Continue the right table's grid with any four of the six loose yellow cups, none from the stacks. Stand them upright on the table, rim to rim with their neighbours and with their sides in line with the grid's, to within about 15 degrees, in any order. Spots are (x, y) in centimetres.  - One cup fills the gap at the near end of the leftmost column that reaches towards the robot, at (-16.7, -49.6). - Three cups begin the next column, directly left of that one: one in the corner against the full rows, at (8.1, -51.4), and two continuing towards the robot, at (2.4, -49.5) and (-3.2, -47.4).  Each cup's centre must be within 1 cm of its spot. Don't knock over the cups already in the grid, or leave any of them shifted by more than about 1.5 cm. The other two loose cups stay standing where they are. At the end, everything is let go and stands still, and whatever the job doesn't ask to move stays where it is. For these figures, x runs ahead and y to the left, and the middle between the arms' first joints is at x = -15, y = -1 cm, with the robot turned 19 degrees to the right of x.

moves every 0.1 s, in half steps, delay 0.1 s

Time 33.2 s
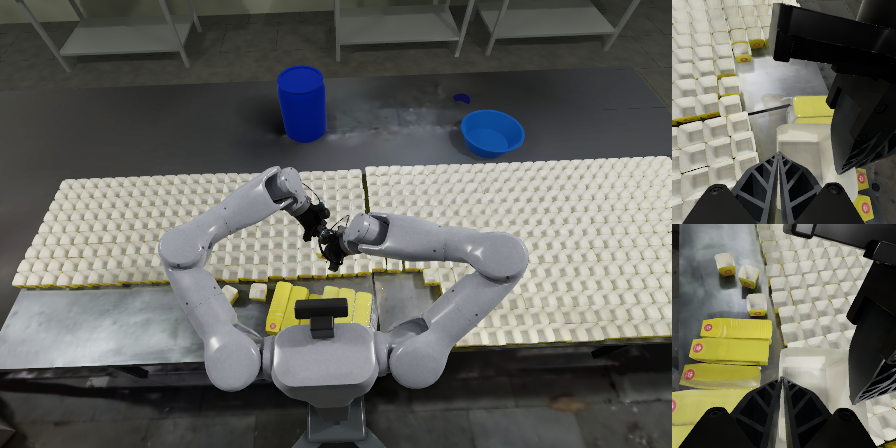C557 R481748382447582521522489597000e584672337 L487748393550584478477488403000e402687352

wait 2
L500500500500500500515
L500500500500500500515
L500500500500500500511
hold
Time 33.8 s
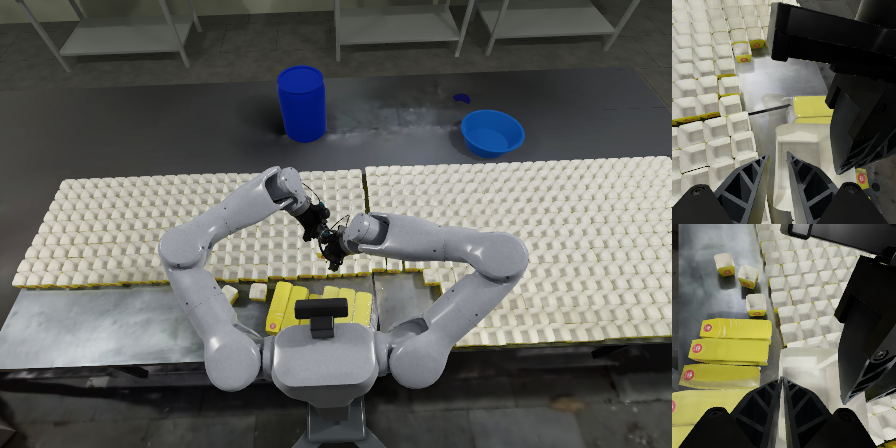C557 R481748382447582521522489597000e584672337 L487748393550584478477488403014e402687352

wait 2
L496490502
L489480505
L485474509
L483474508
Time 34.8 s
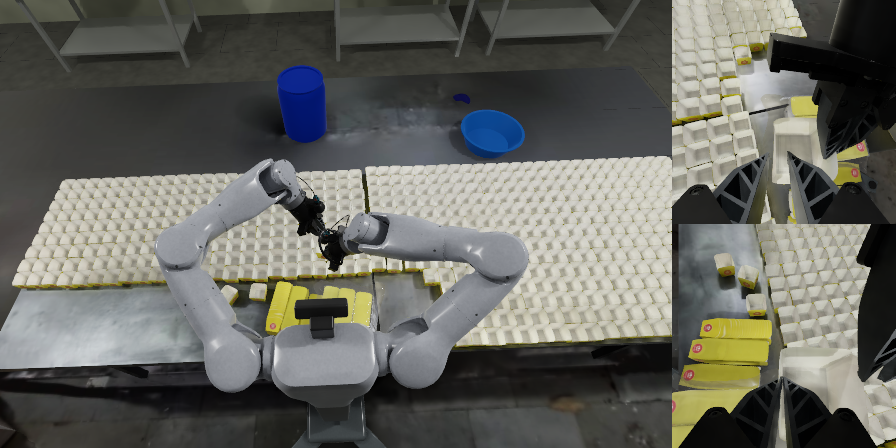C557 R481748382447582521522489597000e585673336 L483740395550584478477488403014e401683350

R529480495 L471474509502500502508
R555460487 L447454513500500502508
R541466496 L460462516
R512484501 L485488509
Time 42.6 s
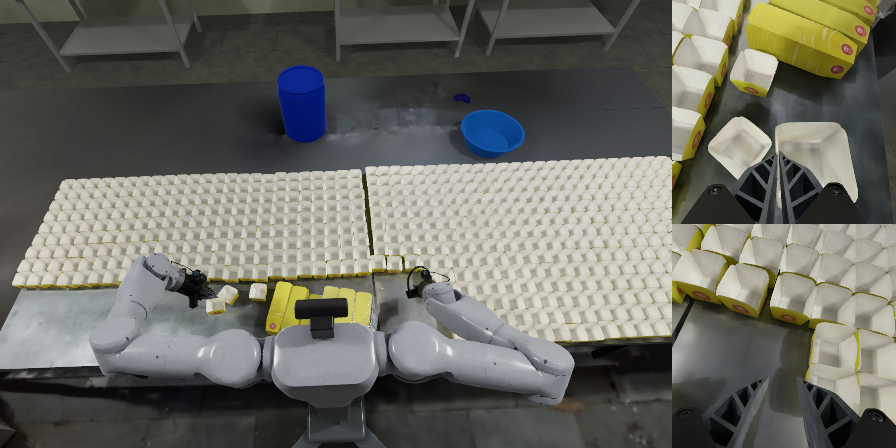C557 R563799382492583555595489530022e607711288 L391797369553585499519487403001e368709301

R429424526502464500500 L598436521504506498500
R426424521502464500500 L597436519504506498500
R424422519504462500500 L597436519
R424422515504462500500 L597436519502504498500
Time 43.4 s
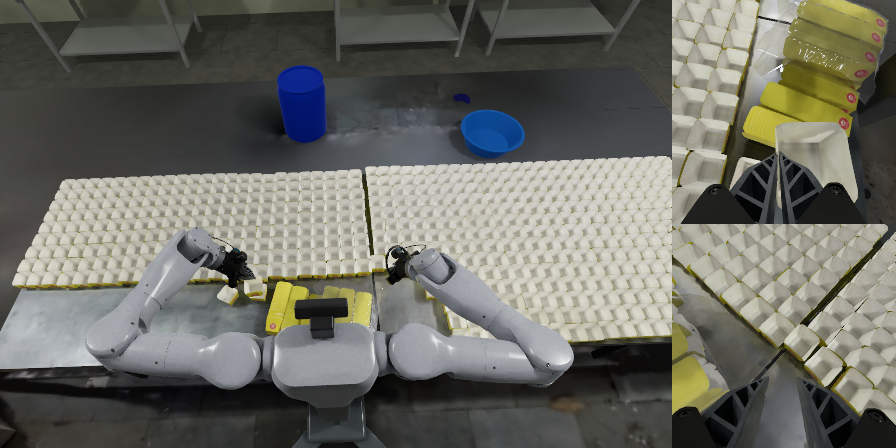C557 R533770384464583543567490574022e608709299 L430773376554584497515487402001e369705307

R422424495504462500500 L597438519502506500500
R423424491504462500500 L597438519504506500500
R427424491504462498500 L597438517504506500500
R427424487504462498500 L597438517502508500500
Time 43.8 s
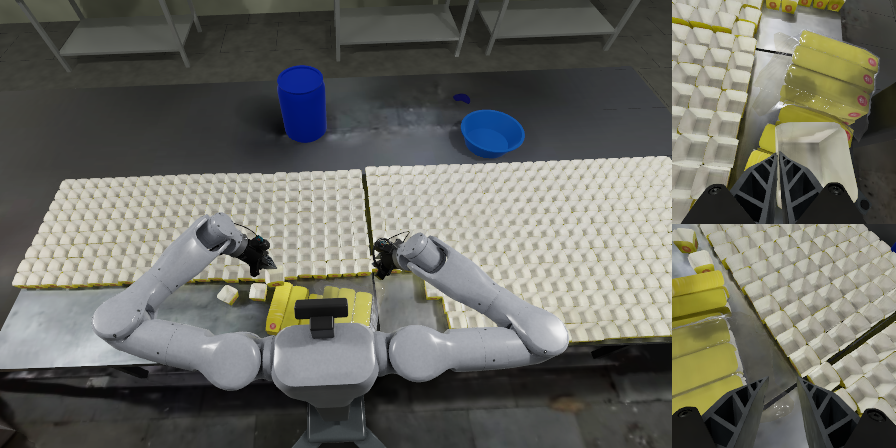C557 R519757382455582534548491587022e607706308 L447762379554584496513487402001e371701317

R427424485504462500500 L597440517502508500500
R427424483502462500500 L597440519502506500500
R429424481502462498500 L597438519e546452567
R430424479504462498500 L597438519504504500500e552446563
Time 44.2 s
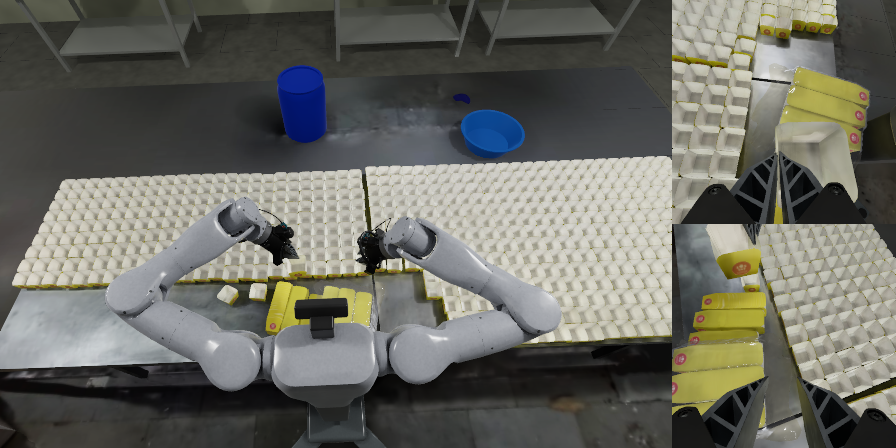C557 R505742377447582520523491597022e603700321 L467750382555583494510486401001e379694330

R428424475504462498500 L595442519504506502500
R438434478504462500500 L583448516502506502500
R446444481504462500500e462438539 L573452515
R471468491502480498500e476456518 L541472510
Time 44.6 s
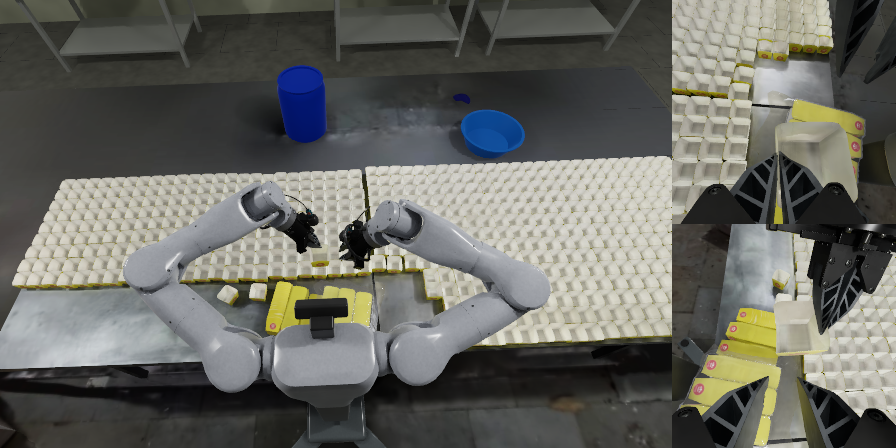C557 R492729372442582505496490599022e598692330 L483740385553584493508487401001e388687340

R492488501502496496500 L516490503e514482503
Le502486496
hold
hold
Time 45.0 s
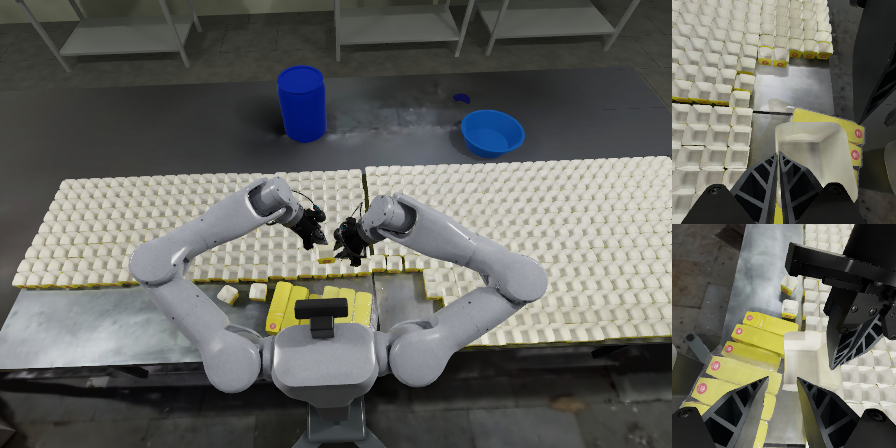C557 R491728372443582505493489599022e595687332 L485739385553584493507487401001e391684342

hold
R492510501500498500500
R486518503
R482526502
R482526502 Le505478494
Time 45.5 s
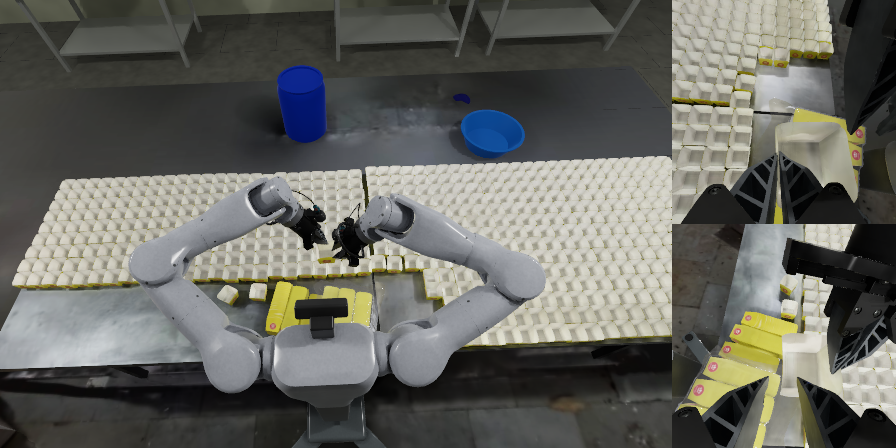C557 R489730373443582506494489599022e594687334 L485739385554584494507488401001e391683341

R484524501498496500500e491488507 Le507474493
R484524499e489484505 L496500504
R486524503
R484524501
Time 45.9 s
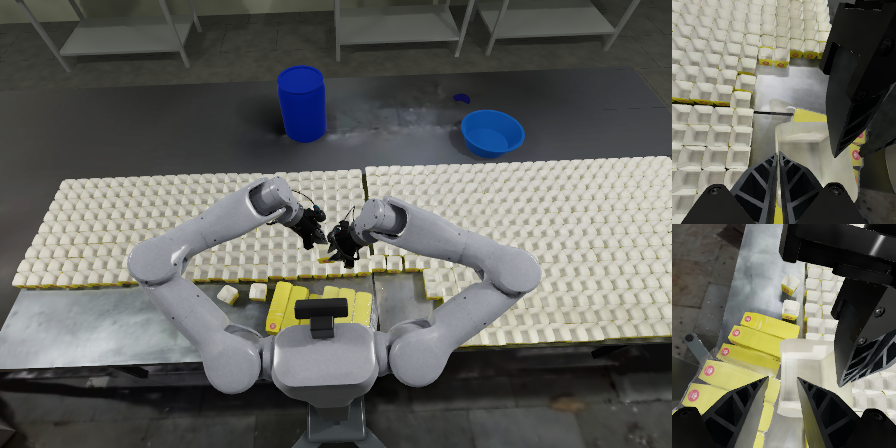C557 R486735373443582505492489599022e592686336 L485739386554584494507488401001e392681340

R482526496
R486520495 Le507480495
R492510495500498500479 Le507480495
R498504498500500502479e498490496
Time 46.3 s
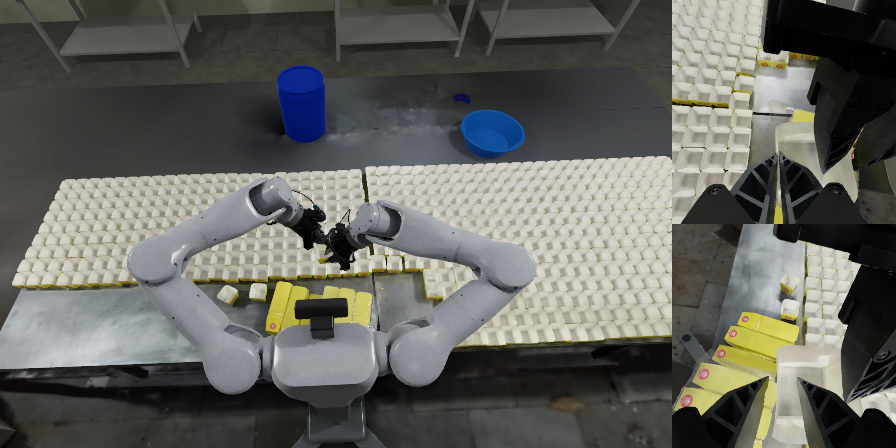C557 R484738373443582505492489599010e591686338 L485739385554584493507488401001e392679340

R498502498500500502491e499490494
hold
hold
hold
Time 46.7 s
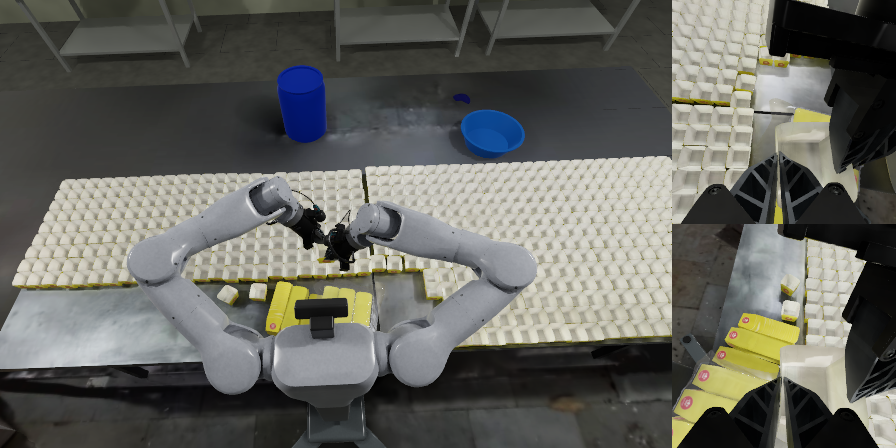C557 R484738373443582504492489599001e591685337 L485739386553584494507488401001e392678340

L500500498500500500515
L500500498500500500515
L500500500500500500511
hold
hold
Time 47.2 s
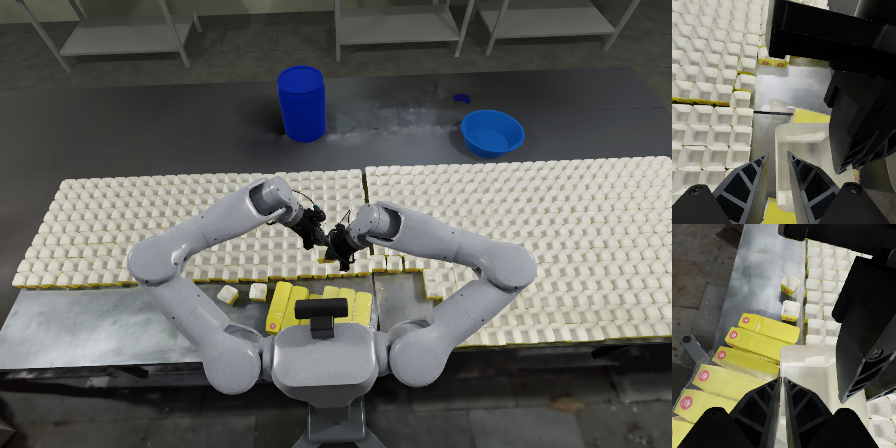C557 R484739373443582504492489599001e591685337 L485739385553584493507488401015e392678339

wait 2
L494490501
L488478501
L484474504
L482474504
L484478504e500476482
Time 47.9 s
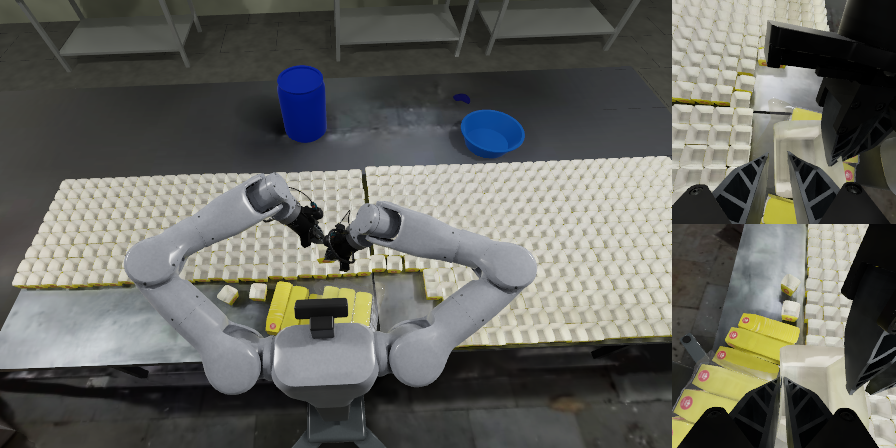C557 R484739373443582504492489599001e591684337 L483734385553584493506488401015e392676338

Re496484496 L486480505e501476484
Re497482494 L486484505
L492490503
R530480503 L470474499502500500507
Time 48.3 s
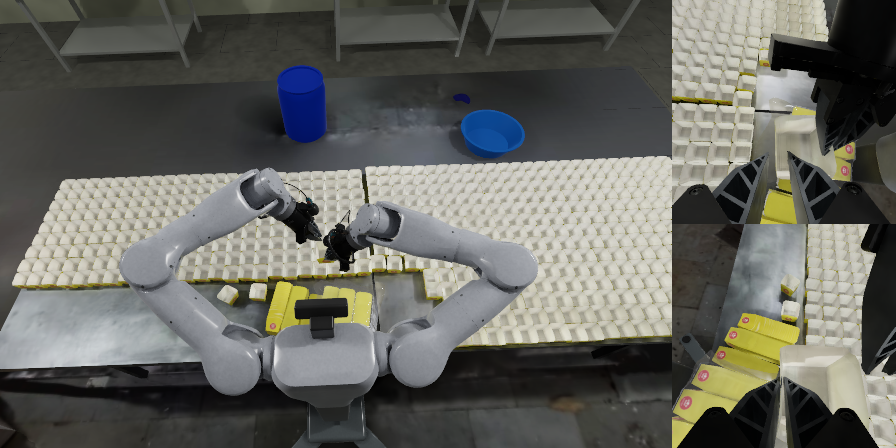C557 R485738373443582504491489599001e592683335 L480730386553584493506488401016e391673334

R556460503 L444454497500500500507
R541466510 L460464502
R515484509 L486488505e497488486
R504498502 Le503490494
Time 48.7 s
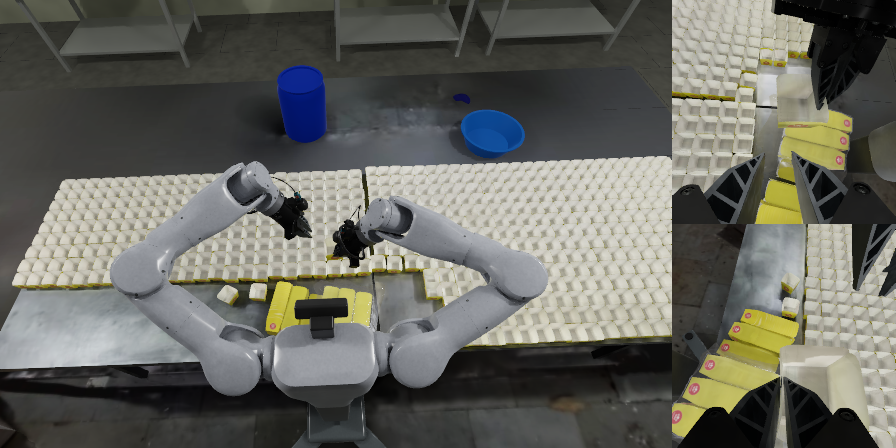C557 R490734373443582504492489599001e594683331 L474725386554584493507488401021e389672331

hold
hold
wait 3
R503504506500502500500e502504498
R512516519500510504500e511516491
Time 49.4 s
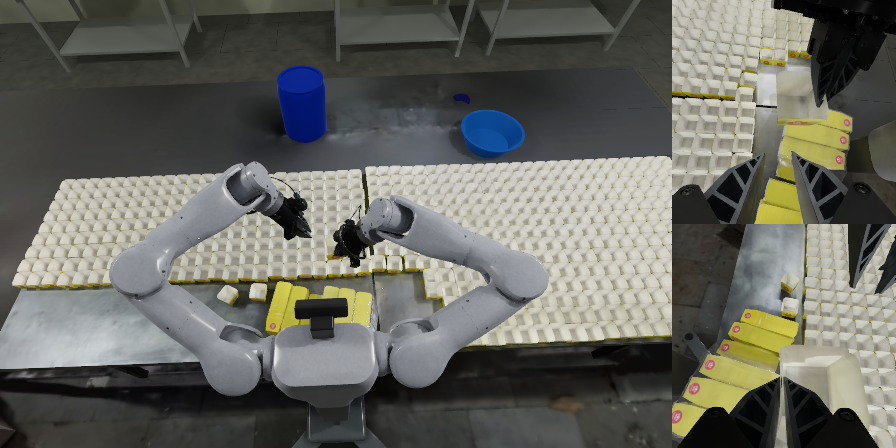C557 R491734374443582505492489599001e595685330 L473725386554584494507488401021e389671331

R527532535499520510500e524536480
R546552546499530514500e535554465
R563570554498540518500e543568448
R581586554498548518500e544578432
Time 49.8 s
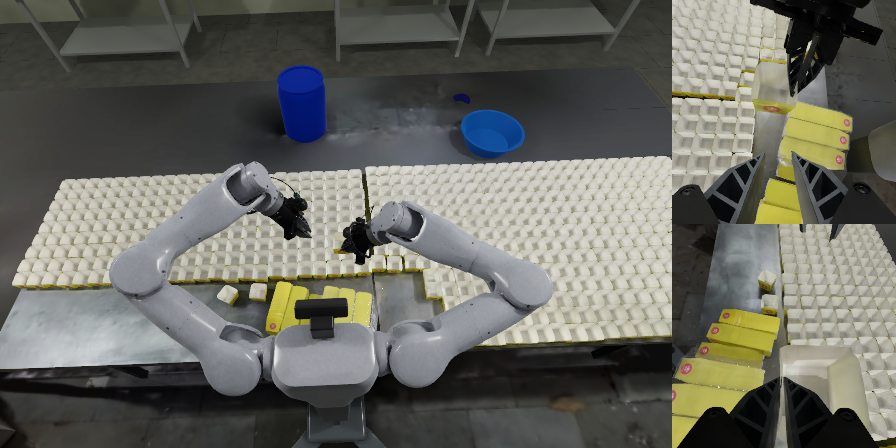C557 R501744386438575521518487598001e601695322 L473725386553584494507488401021e389671331

R598604545496556518500e540582413
R614618531493564515500e534580397
R630630510491568513500e523574382
R640636485489570509500e510564368
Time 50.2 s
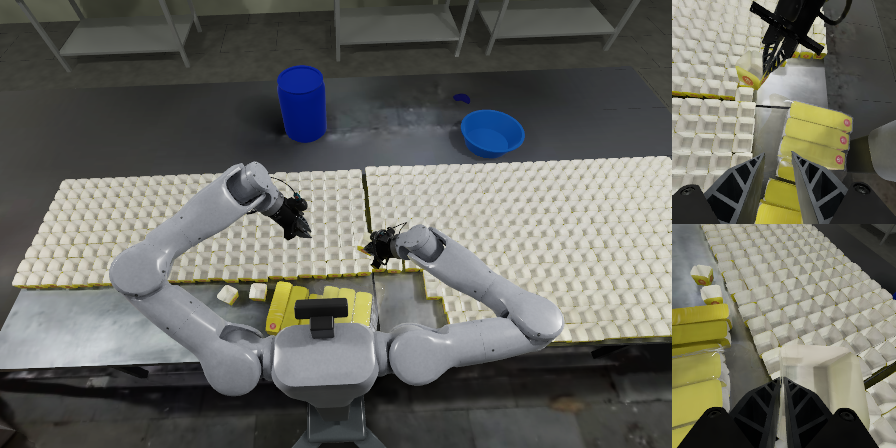C557 R521763394444570544555491583001e606707305 L473725386553584494507488401021e389671331

R649640458486574503500e497552359
R642624437488572501500e483540360
R638612414488570497500e471522361
R630604394485568493500e460508370
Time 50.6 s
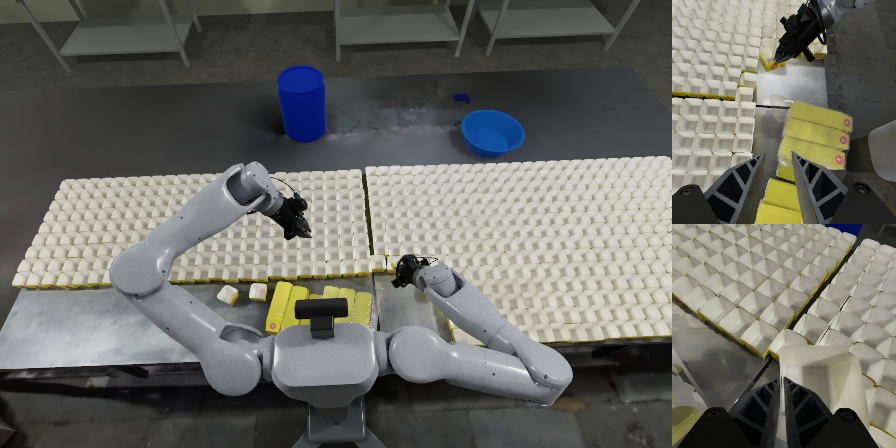C557 R552789384473574561589495546001e605716280 L473725386554584494507488401021e389671331

R615586384485560493500e455496383
R597566386485552491500e455488401
R578550397487544491500e457486422
R552532418491532493500e465486445
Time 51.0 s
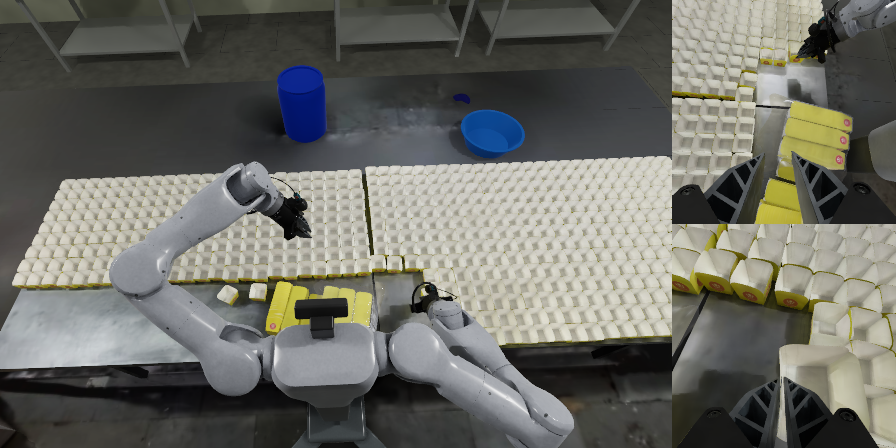C557 R572803363502581559599490511001e597715261 L473725386554584494507488401021e389671331

R531518449492520495500e479490468
R510508479496508500500e491496487
R499502494
hold
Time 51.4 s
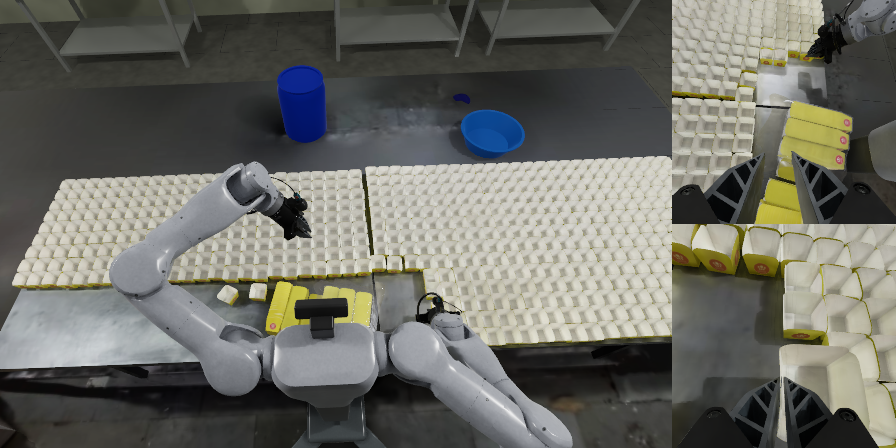C557 R576805357508582556599489503001e594714256 L473725386554584494507488401021e389671331

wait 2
R499510506
R503518514
R504522520
R504522522
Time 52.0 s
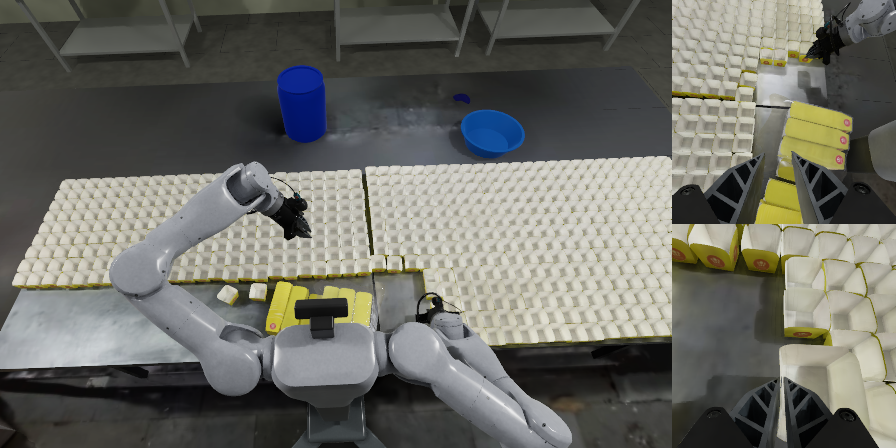C557 R577808358508583556599489502001e596716258 L473725386553584494507488401021e389671331

R502522522
R504522522
R504522522
R504518520
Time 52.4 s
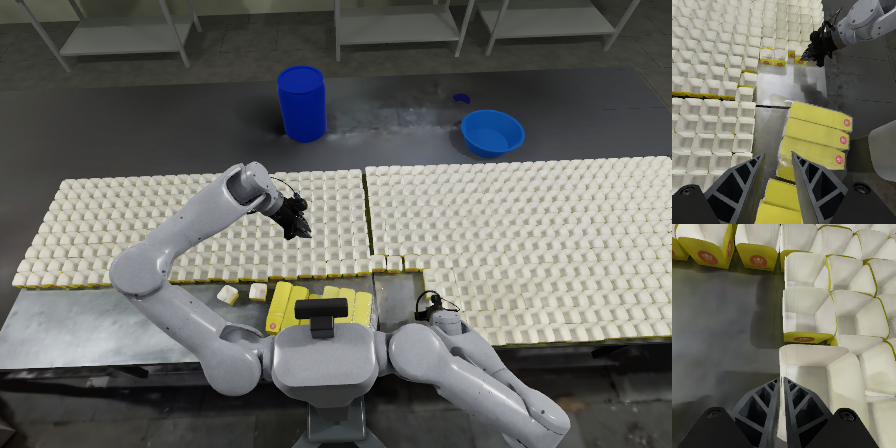C557 R577813362508583556599489502001e598719264 L473725386553584494507488401021e389671331

R502520518
R503524516
R503526514
R503526514
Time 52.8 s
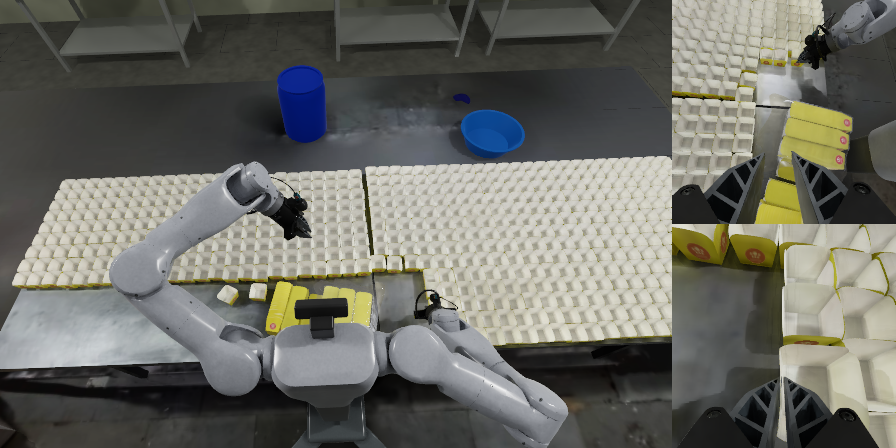C557 R578818364508583556599489502001e601721269 L473725386553584494507488401021e389671331

R503520512
R503510510502500498522
R501502506502500498522
R502500502500500500515
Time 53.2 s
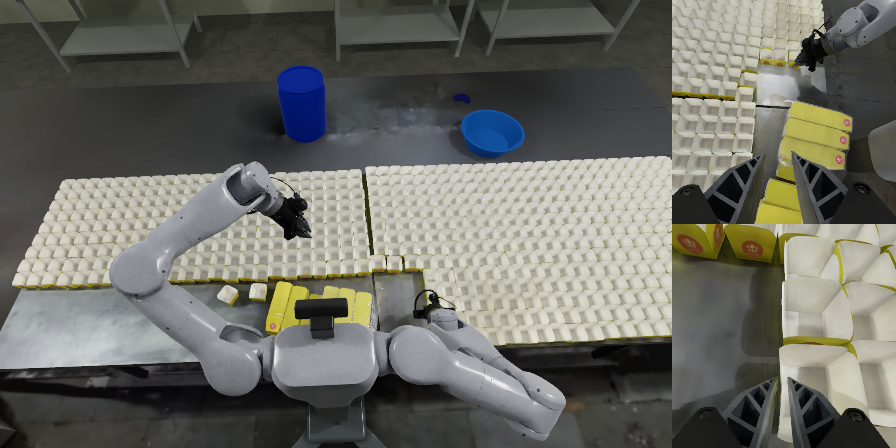C557 R578821366508582556599489502021e602722272 L473725386553584494507488401021e389671331

hold
hold
hold
hold
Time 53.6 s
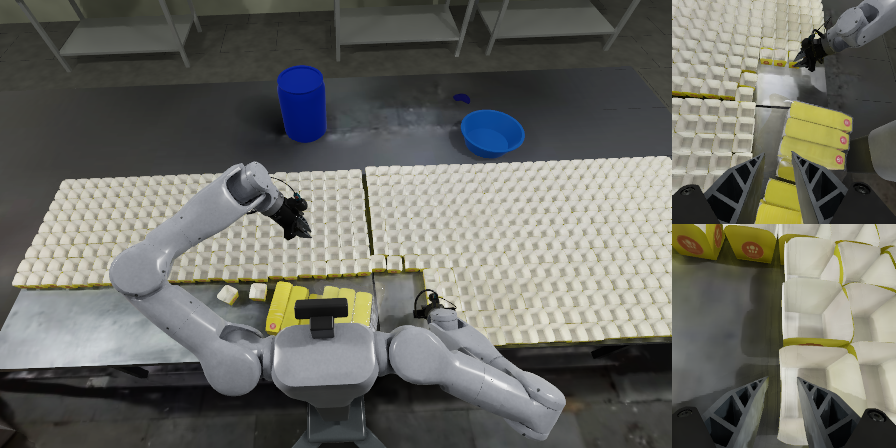C557 R578821366508582556599489502022e601721270 L473725386553584494507488401021e389671331

R498468480
R494438459
R493426463
R500428480
R502456496
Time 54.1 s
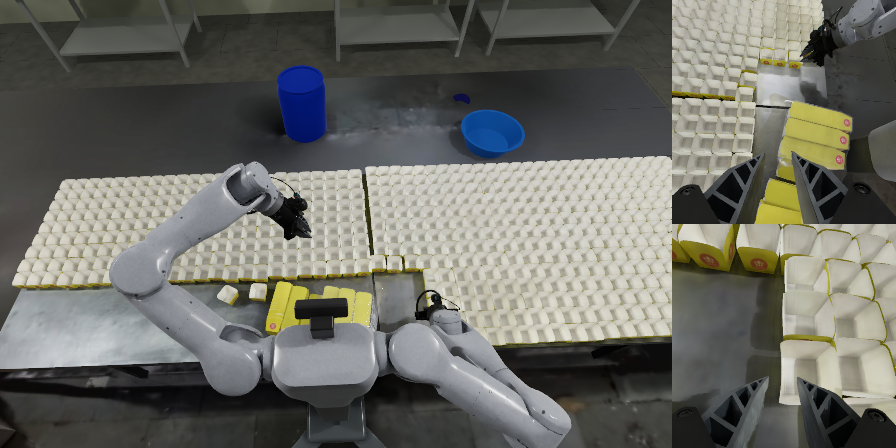C557 R577807361508583556599489503022e598717262 L473725386553584494507488401021e389671331

R502486498
hold
hold
hold
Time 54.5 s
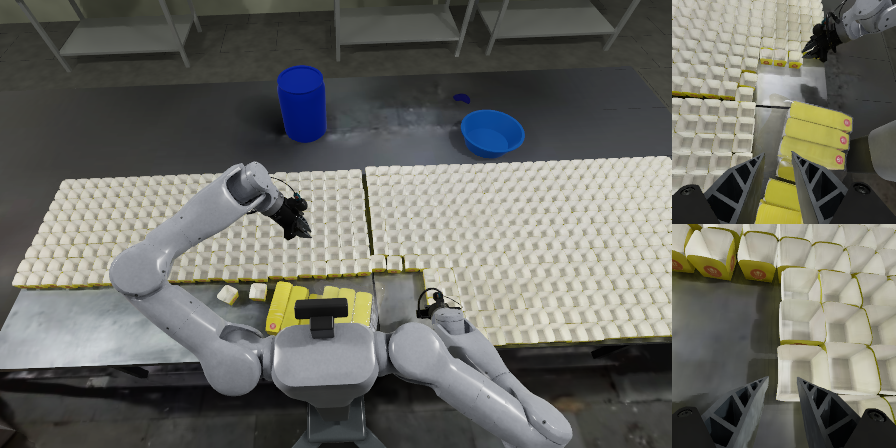C557 R577806361508582556599489502022e596716259 L473725386553584494507488401021e389671331

hold
hold
hold
hold
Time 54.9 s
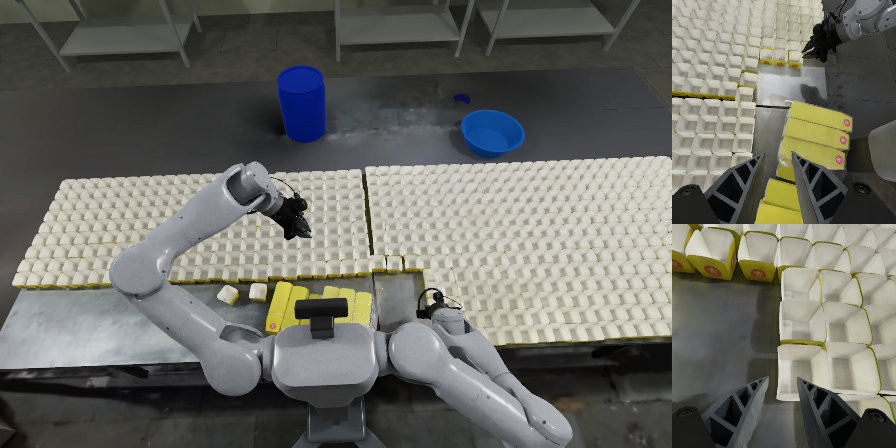C557 R577806361508582556599489502022e596716259 L473725386553584494507488401021e389671331

hold
hold
hold
hold
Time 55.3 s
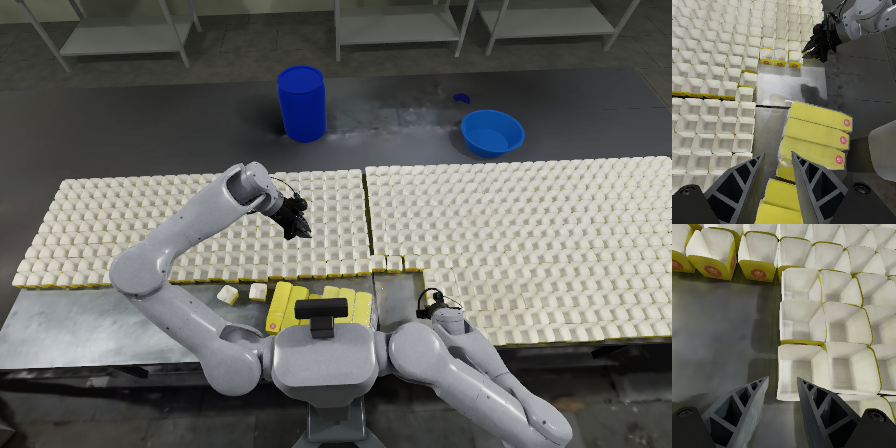C557 R577806361508582556599489502022e596716259 L473725386553584494507488401021e389671331

hold
hold
hold
hold
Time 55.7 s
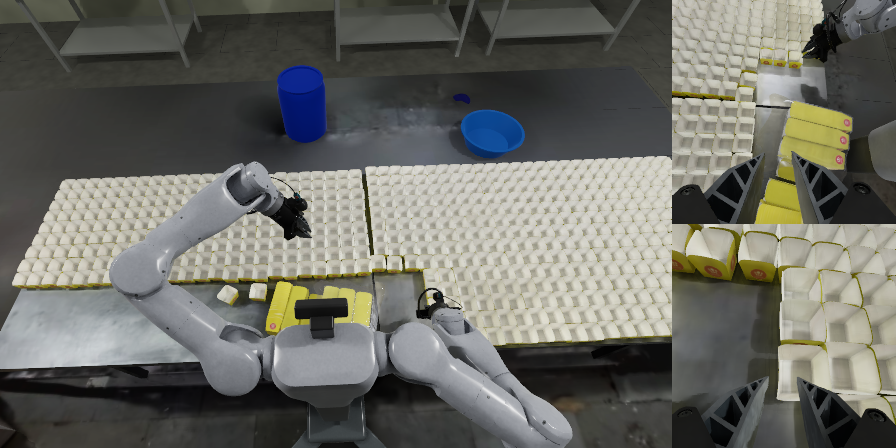C557 R577806361508582556599489502022e596716259 L473725386553584494507488401021e389671331

done
